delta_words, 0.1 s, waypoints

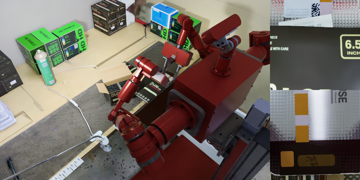R 194 873 955, -25 94 -25, -71 0 70, 73. L 139 872 894, 39 82 42, 73 0 -68, 85. Camera 977, 0 72 69, 100 0 0

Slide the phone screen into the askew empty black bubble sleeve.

R left 12 up 1 near 11 tipaway 0 close 41 L up 4 away 2 tipaway 1 close 41
